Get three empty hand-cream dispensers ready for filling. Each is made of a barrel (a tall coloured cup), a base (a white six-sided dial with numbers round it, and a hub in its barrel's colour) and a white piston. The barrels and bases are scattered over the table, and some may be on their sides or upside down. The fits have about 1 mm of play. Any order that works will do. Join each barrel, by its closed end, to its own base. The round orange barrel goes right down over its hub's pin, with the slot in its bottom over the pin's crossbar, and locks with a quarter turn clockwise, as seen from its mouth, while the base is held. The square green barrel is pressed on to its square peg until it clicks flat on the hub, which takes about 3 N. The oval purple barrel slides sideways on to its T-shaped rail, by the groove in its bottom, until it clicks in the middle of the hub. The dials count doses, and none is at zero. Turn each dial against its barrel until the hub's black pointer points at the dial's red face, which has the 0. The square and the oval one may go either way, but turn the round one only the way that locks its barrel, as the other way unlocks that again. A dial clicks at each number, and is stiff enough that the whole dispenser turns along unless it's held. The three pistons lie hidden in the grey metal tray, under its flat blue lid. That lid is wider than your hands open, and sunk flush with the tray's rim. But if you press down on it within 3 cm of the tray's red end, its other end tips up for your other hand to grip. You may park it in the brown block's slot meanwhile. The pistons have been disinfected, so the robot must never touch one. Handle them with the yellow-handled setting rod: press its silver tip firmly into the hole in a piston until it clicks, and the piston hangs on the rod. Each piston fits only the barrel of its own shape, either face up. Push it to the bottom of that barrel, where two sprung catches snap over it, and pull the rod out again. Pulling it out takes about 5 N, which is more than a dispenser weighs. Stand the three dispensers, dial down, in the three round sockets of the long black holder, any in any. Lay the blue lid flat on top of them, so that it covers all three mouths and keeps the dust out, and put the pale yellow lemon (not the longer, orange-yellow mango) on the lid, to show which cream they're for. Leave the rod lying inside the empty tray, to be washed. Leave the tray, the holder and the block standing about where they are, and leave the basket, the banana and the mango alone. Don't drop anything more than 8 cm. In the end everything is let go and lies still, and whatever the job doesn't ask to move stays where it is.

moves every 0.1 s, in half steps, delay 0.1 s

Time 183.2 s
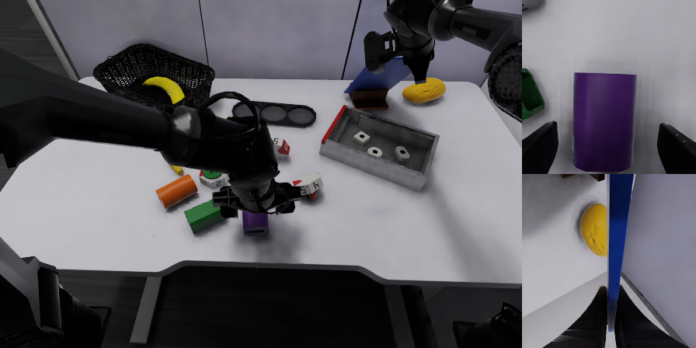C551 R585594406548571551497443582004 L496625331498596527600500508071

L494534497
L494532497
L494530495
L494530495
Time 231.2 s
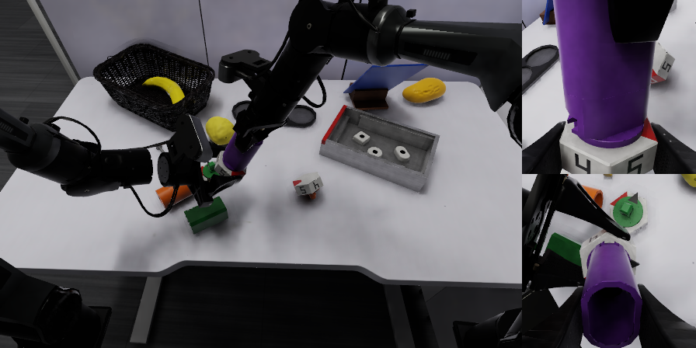C551 R491597346454589504560528575034 L486611347578545544537524410056

R487486507443612513490 L507502489
R489486507441614515490 L507502487502506502490
R489486507441614515490 L507502487502506502490
R489486507441614515490 L507502487502506502490
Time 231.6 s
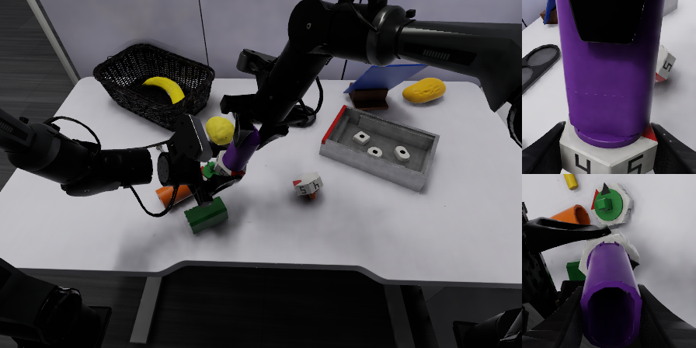C551 R491597346455589504589544516034 L486611347578545544537524410056

R489486507441614515490 L507502487502506502490
R489486507443616515490 L507502487502506502490
R489486507441616515490 L507502487502506500490
R488484505441616515490 L509500487502506500490
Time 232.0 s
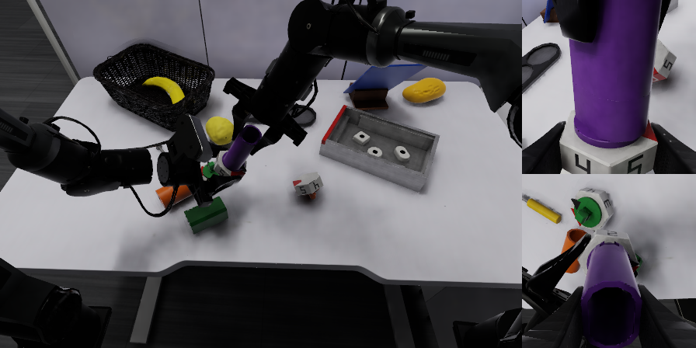C551 R491597346456590503575539447034 L486611347578545544537524410056

R491484507443614515490 L509500487502506500490
R491484507463578513490 L507500487
R489482507485542511490 L507498489
R489482507499516508490 L507498489
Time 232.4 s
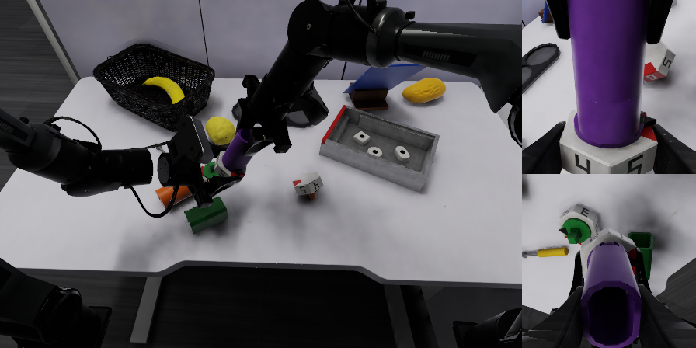C551 R491597345456590503534520408034 L486611347578545544536525410056

R489482507503508508490 L507498489
R489482507505506508490 L507498489
R489482507505506508490 L507498489
R489482507505506508490 L507498489
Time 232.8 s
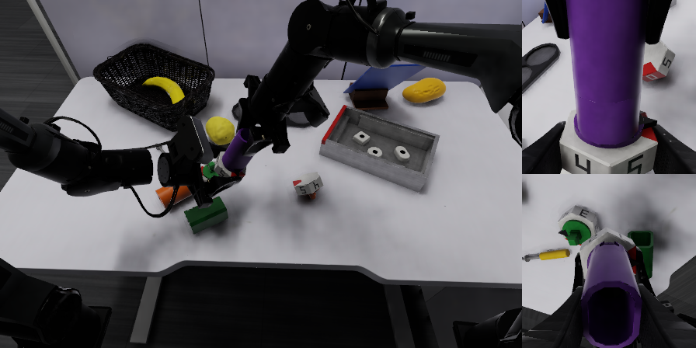C551 R491597345456590503531518407034 L486611347578545544536525410056

R489482507505506508490 L507498489
R489482507505504508490 L507498489500504498521
R489482507505504508490 L507498489500504498521
R489482507505504508490 L507498489500504498517
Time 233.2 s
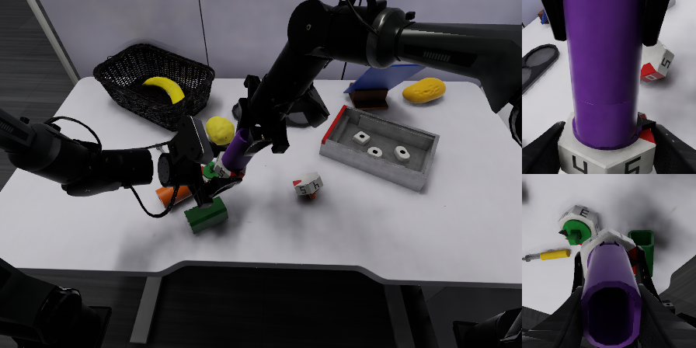C551 R490597345454589504530519407034 L488610346580544542533527410074

R499486506502504504490 L494508499
R503488508 L492510501494496501500
R503490508 L492510503494496501500
R503490506 L492510503494496501500
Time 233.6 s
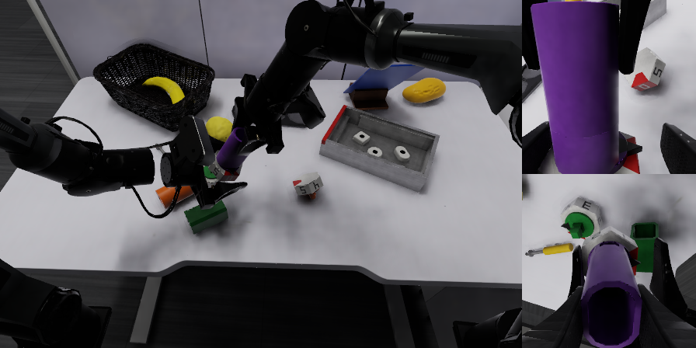C551 R489596345453588504529519406034 L488609345580543542532528409076

R502492504 L492512501494496503500
R502492504 L492512501494496503500
R502494504 L486506497
R502496504 L479502494
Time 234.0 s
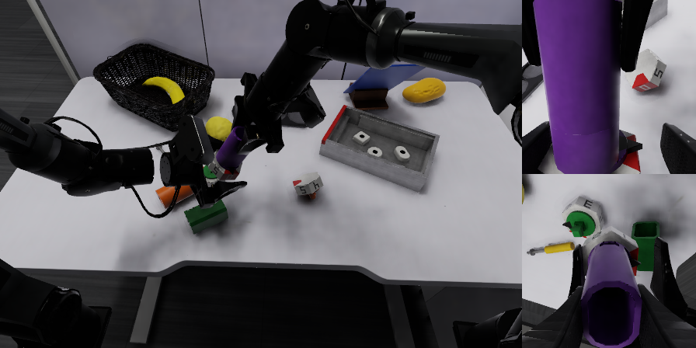C551 R489596345453588505528520406034 L487609346580542542533526409076

R514496505502500498490 L467496491498496504500
R531498505504502496490 L455490492503496506500
R559500507505504490490 L448490506505490512500
R587508505505506484490 L446494521507486515500
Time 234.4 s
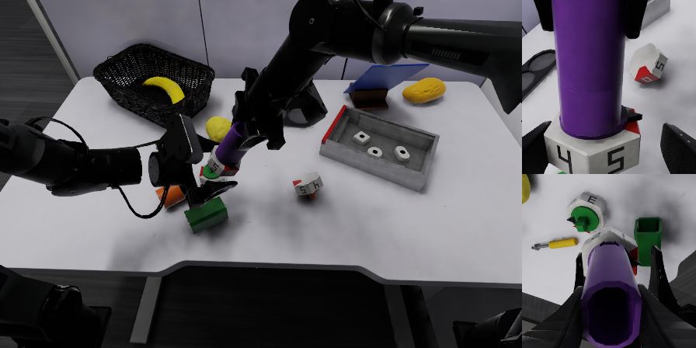C551 R490593345452587507527522406034 L482608345579544543534527410076

R578516501500504482490 L458496524507486513500
R582524491498502480490 L463496539509484513500
R587528481496502476490 L464496553511480515500
R598530476496502474490 L461494566516478519500
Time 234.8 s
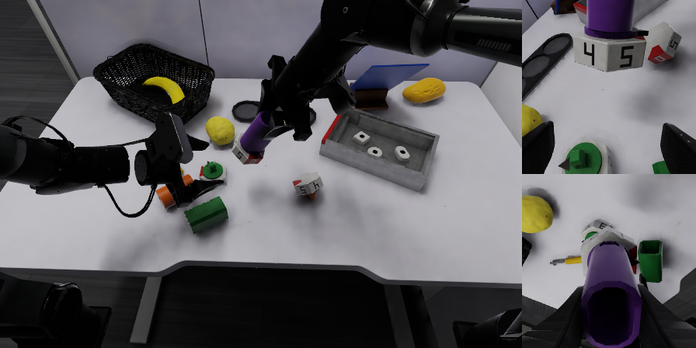C551 R501590348456589514524527407034 L476609347572550548537531412076

R576528477494500478490 L469486559515482513500
R578530473492502479490 L469482559515480513500
R583532467490502477490 L463480563515478515500
R597532462492502473490 L458480572516476519500
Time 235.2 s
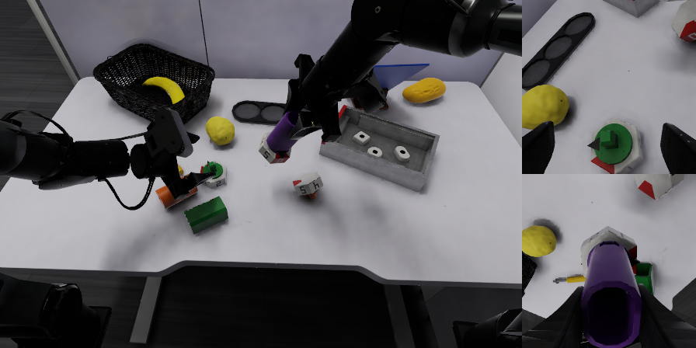C551 R512590347463591519522528407034 L471610353563554556541538417076

R577532467490500477490 L467480557513480513500
R577536463488500477490 L464480553511480513500
R585540461488502475490 L459478556511478515500
R597544456487502471490 L451476562512474519500
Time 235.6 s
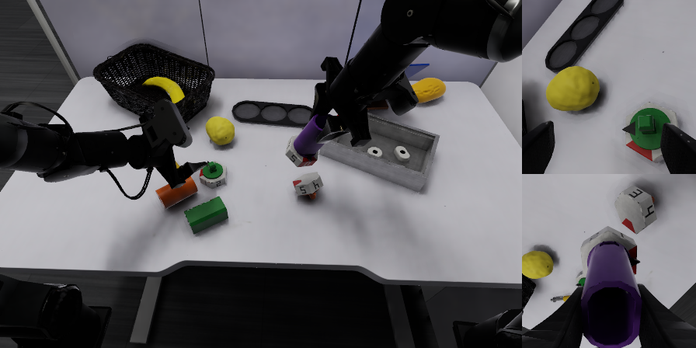C551 R524590345470593521521528406034 L465611360552557564545545423076

R598554451483502469490 L447476561510472519500
R596562450479502470490 L445476557508470519500
R590568450475502470490 L446476553506472520500
R584576449471502468490 L446474545502472518500
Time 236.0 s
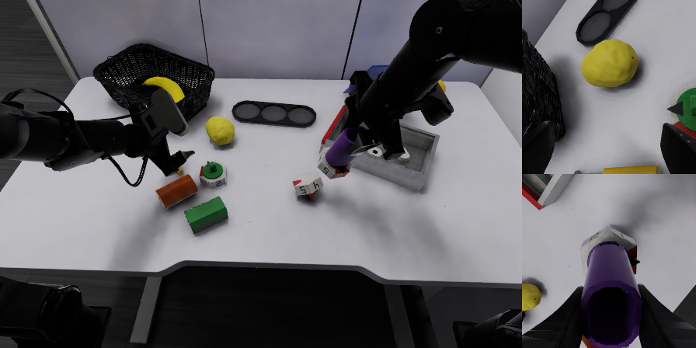C551 R537594341481596520521524405034 L457611368535561571549552430076

R580582447469502469490 L445474539500470518500
R574580446469500471490 L449476533497472516500
R568588446468500473490 L446478521491470517500
R562594449468500475490 L445480511485468517500
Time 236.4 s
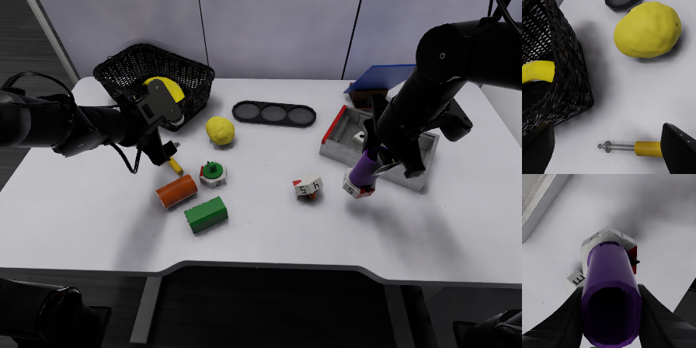C551 R547603337492599513521514403034 L449610372517566573553556436076

R548586456474500480490 L451482494477468514500
R535574465479498484490 L462484479471470513500
R524556472483496487490 L483494461464478507500
R520546472485496489490 L498500452460482501500
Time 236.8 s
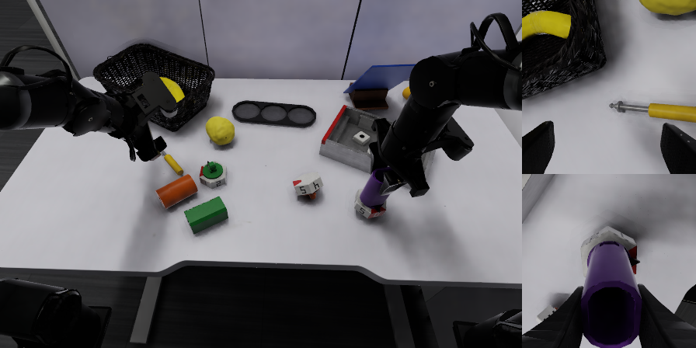C551 R552613334498600506520507402034 L440610370497579561558551437076

R520536472485496489490 L513510447456488500500
R520530470485496489490 L523516444456492498500
R520528470483496489490 L531526441453498496500
R517528468483498491490 L535530441451500496500
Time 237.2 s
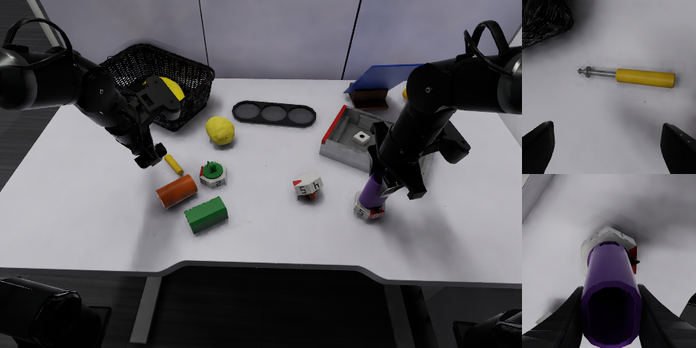C551 R552614335498600507520507402034 L442613360493592540562535430076

R517528468483498491490 L539524444455504494500
R517526468483498489490 L540516450461504493500
R516520475487498491490 L537510459467504493500
R510512481492498495490 L528504474479504494500
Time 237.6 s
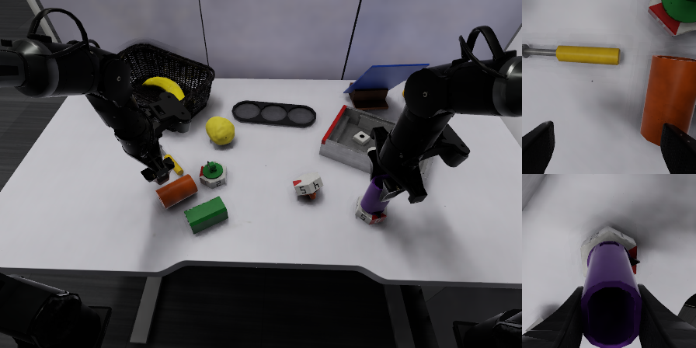C551 R553616333500600504521504402034 L446618352494598519562519423076

R507506487494498497490 L526500480483504493500
R505504490 L525496482485504493500
R503504490 L525496482485504493500
R503504492 L525496484487504493500
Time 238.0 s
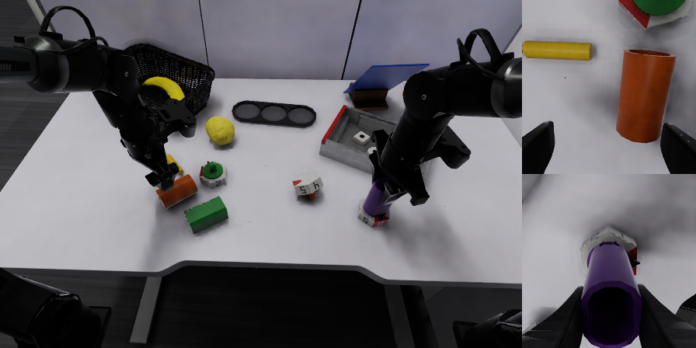C551 R554616332501600502521502402034 L448619348496599509561510422076

R503504492 L523496484488504495500
R501504494 L519494490492504495500
R502504496 L519494490492504495500
R502504496 L521494490492504495500
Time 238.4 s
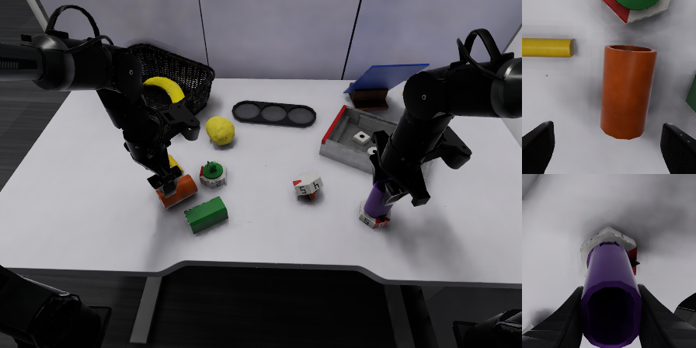C551 R554616332502600502522501402034 L450619346497600504560505421076

R500502496 L521494490492504495500
L518494494494502495500
L516492499496502494500
L514492501
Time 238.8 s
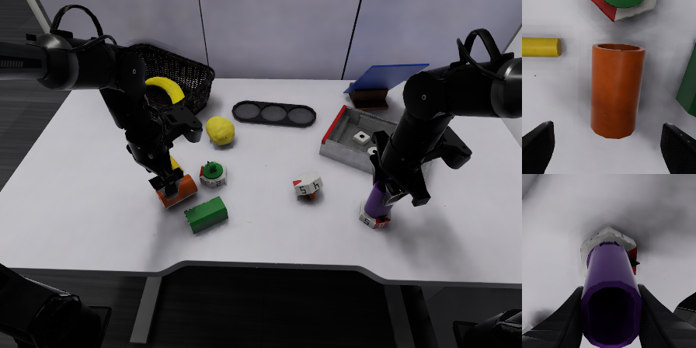C551 R554616332502600502522501402034 L451620344497600501560502420076

L512492501
L512492501
L508494501
L506496501
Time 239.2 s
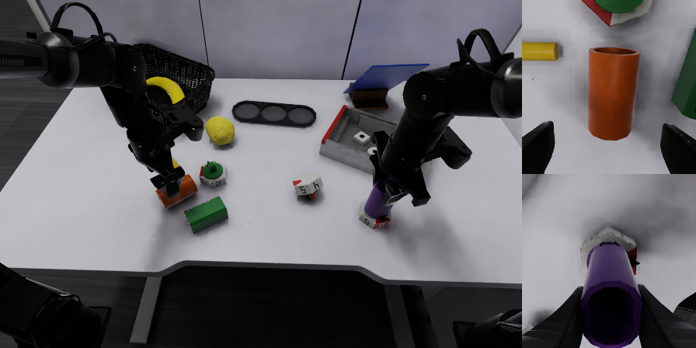C551 R554616332502600502522501402034 L452619344499600500560501420076

hold
hold
hold
hold
L500510500500500500488
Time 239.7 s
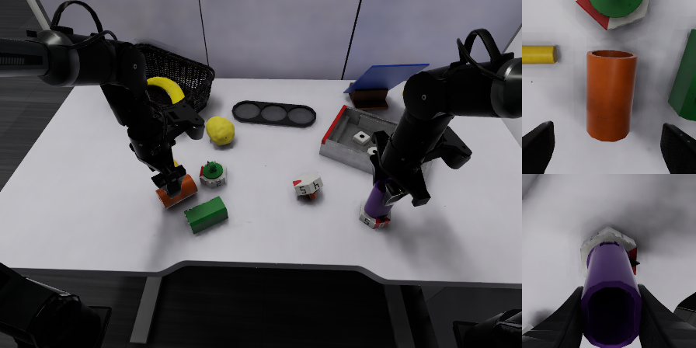C551 R554616332502600502522501402034 L453619344500600500559500420076

L502518500500500500488
L504534500502502500494
L504544498
L504544498
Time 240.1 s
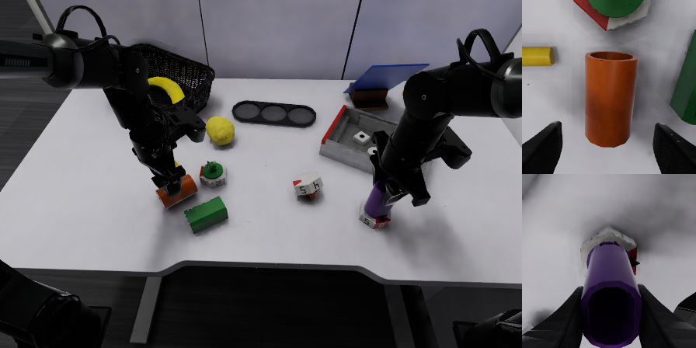C551 R554616332502600502522501402034 L453622344500600500559500419065

L502538500
L502532500
L502528498
L500526496
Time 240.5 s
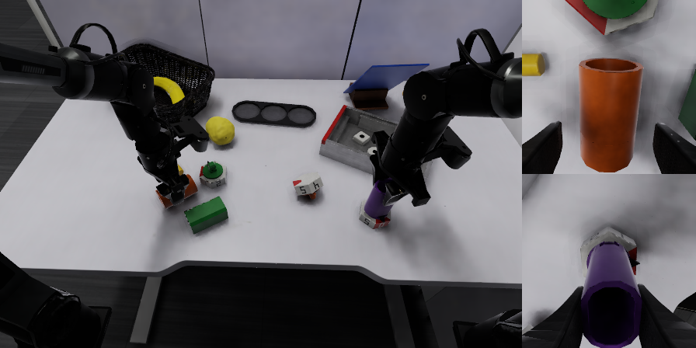C551 R554616332502600502522501402034 L453627344500600500559500419065

L500524496
L500522498
L500524498
L500518496
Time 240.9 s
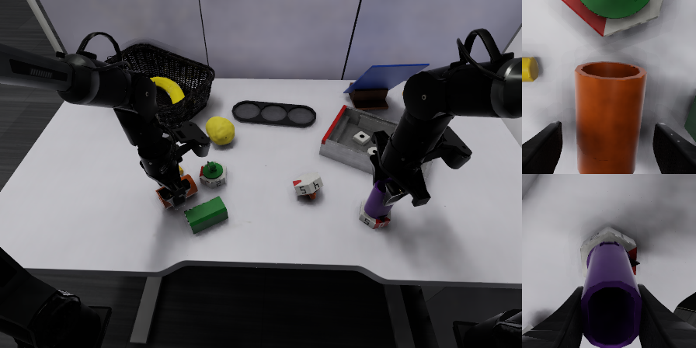C551 R554616332502600502522501402034 L453630344500600500559500419065

L500512496
L500508496
L500506496
L500506496
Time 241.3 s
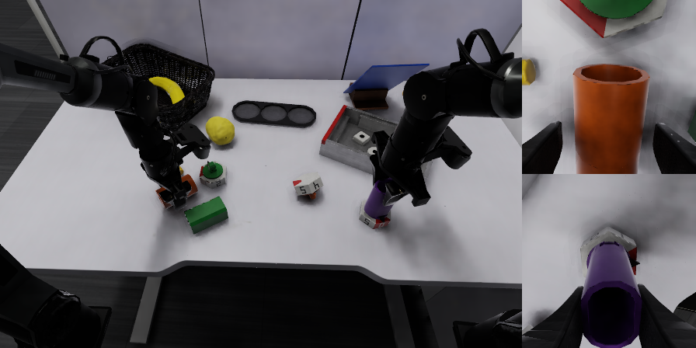C551 R554616332502600502522501402034 L453631345500600500559500419065

L500506496
L500506496
hold
hold
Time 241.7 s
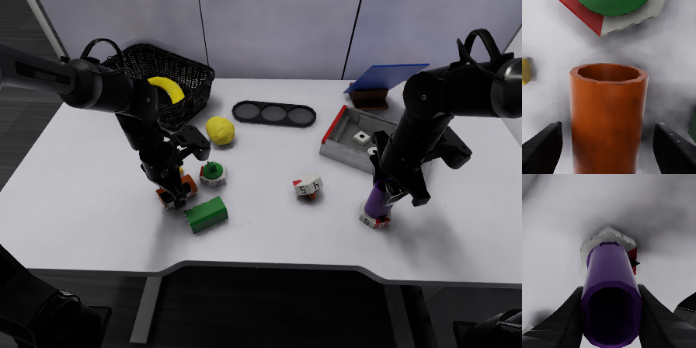C551 R554616332502600502522501402034 L453632344500600500558500419065

hold
hold
R502502498500500500519 L500500500500500500460
R502502498500500500519 L500500500500500500460
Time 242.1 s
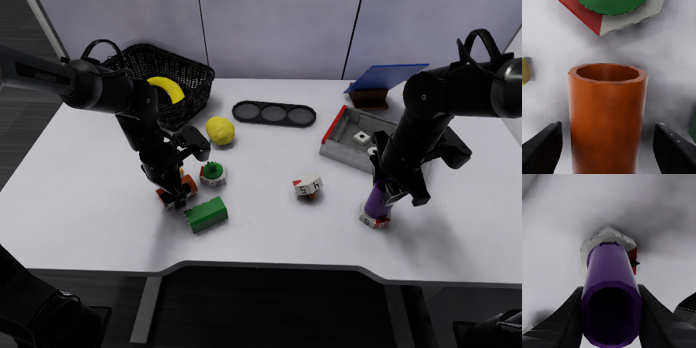C551 R554616332502600501522501402035 L453632344500600500558500419057

R500502500500500500515 L500500500500500500460
R495492514 L500498500500500500460
R494488519506500503500 L498500500500500500460
R493490517506500503500 L498500500500500500460
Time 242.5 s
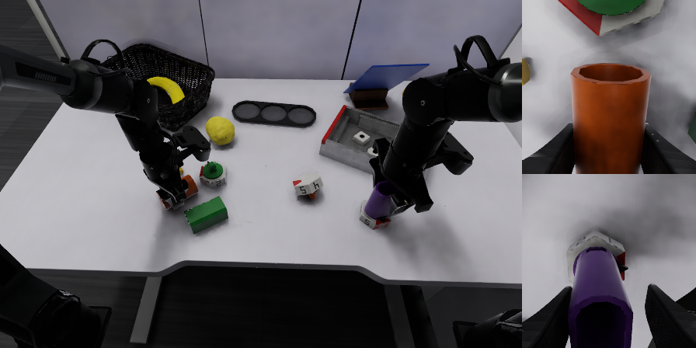C551 R555618329503600498522497402051 L453632344500600500558500419042

R493490517506500503500
R493492513506500501500
R495494510
R497486508 L500490500
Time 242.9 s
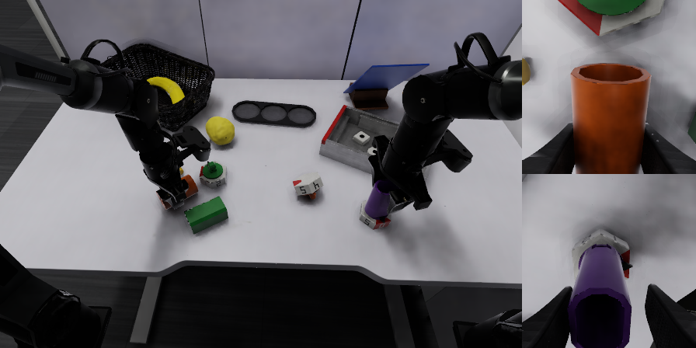C551 R555617330503600499522498402051 L453632344500600500558500419042

R499478506 L500482500
R494462503502498502500 L498464504504500500490
R492450497500494504500 L499448510508502499490
R479448494503486506500 L500436522520502498490
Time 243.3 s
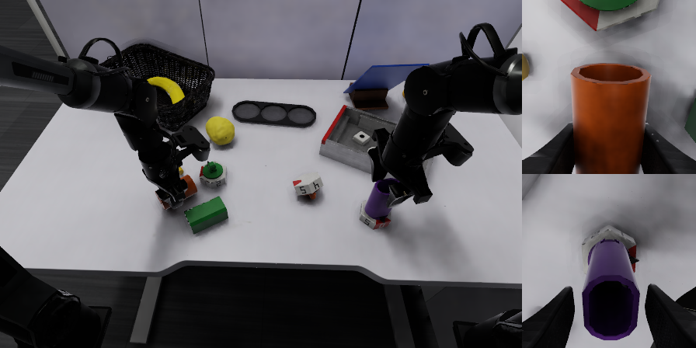C551 R554614332502600501522501402051 L453630343500600500558500419042

R469450491503478510500 L501432530530502499490
R453460488505468516500 L501436536540502499490
R441470487506460520500 L501444538546502498490
R435476486508456521500 L505450540550502494490
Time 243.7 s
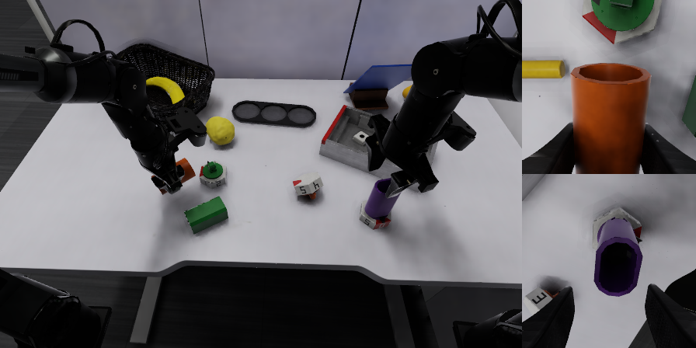C551 R550607331496600504534505406051 L453621347501599515558512419042

R433476486510456523500 L512450543549504492490
R433474488512456523500 L522454542549508490490
R431472490514456523500 L530458542551510488490
R431472488516456523500 L543466536549514484490
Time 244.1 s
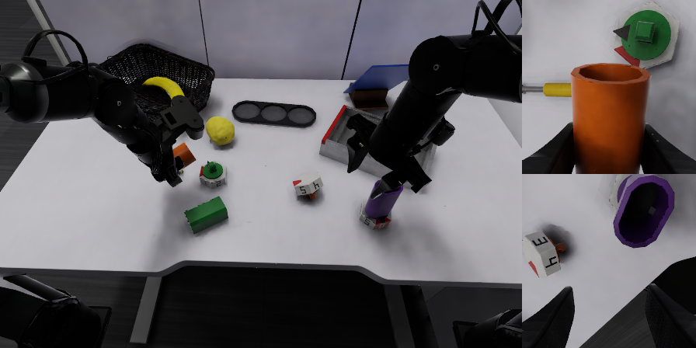C551 R540603329484599505555513418051 L455616352505592539556529423042

R431470488518456525500 L557472531546518480490
R433466486520458524500 L572474520542524476490
R435466486520458524500 L581472507538528473490
R436466483520458522500 L588470490531532469490
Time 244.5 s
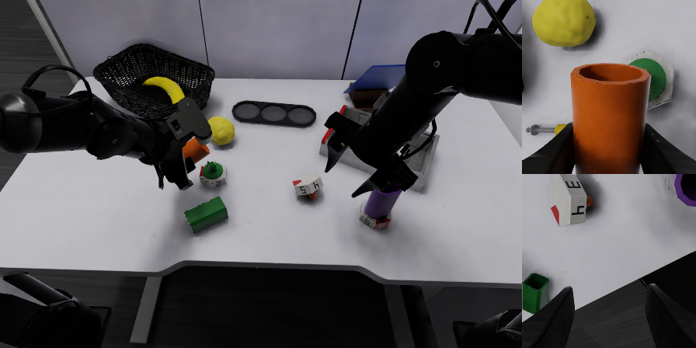C551 R530599327471595507571526435051 L463615355518580557551541425042

R438466481522458522500 L590468478527534468490
R455474486515472517500 L567472482520524476490
R457472488515474517500 L564472472514524475490
R456470484518472519500 L567472462512526473490
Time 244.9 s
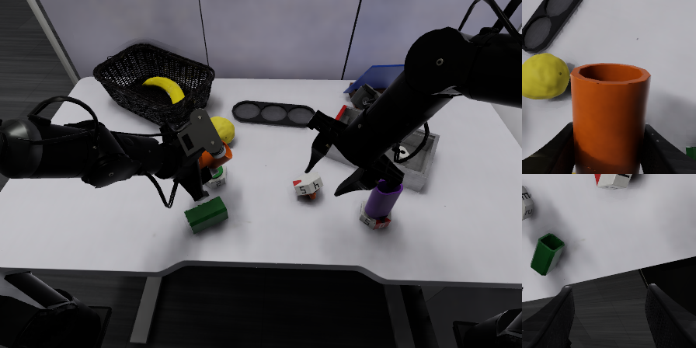C551 R521595324460591508580539455051 L475613351539569561545543422042

R461472487515476517500 L559472465510524475490
R459470485517474517500 L560472455508526475490
R458470482517474517500 L560472449506526473490
R460470483517476517500 L556472449504524474490
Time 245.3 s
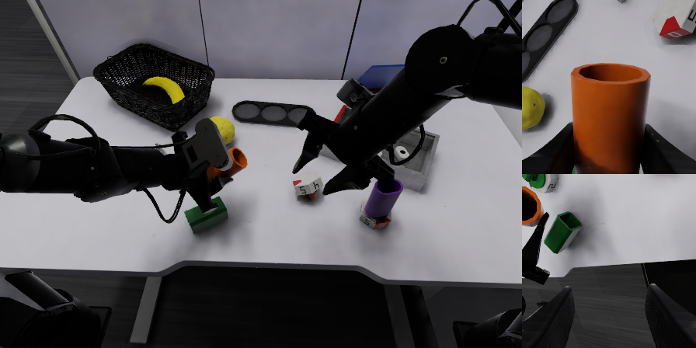C551 R515591322451587509582549471051 L484612343555562556539540417042

R463476485515478517500 L550474452504522476490
R465482489513482515500 L542474456502520480490
R469486489513484511500 L537474461502518482490
R473490490511488509500 L531476467501514484490
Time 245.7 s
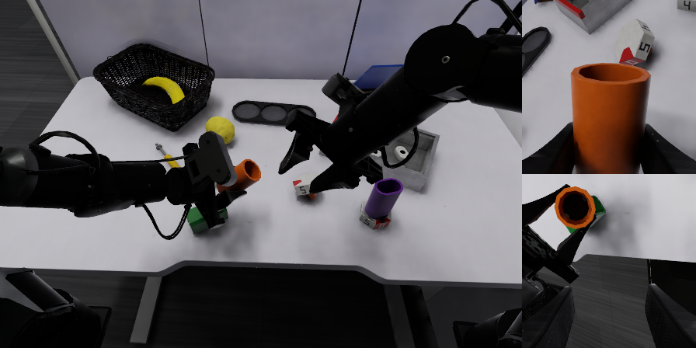C551 R510588320444583509581556484051 L490611336566557549534536413042

R475496492509490507500 L526478472501512486490
R477500494507492507500 L520478478501510488490
R477506494505494508500 L518480480501508490490
R480510496504496506500 L517480485501508490490
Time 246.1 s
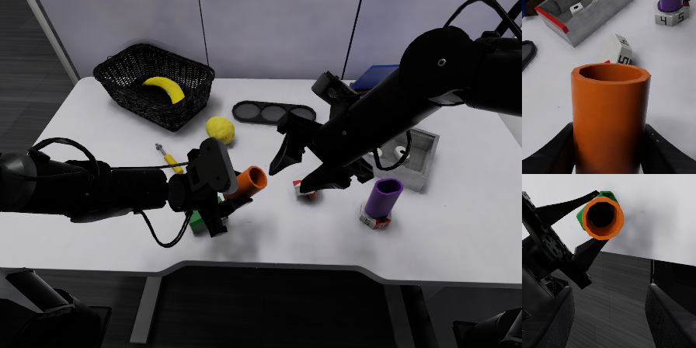C551 R507587319442581510580559491051 L492610332570555546531534411042

R484516495 L513482489503506492490
R486518497 L512482495503504492490
R488518499 L510482497503502494490
R492514499 L508482499503502494490
